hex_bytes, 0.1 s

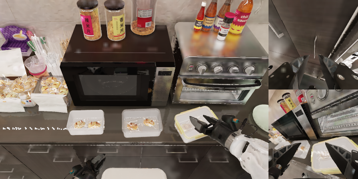R 283 678 441, -47 34 81, 86 40 32, 76. L -145 961 377, 56 22 80, 0 -96 27, 27. Camera 854, 1 75 66, 100 -1 0

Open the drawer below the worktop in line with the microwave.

8008008008008008000027FC7FE802800800800A78
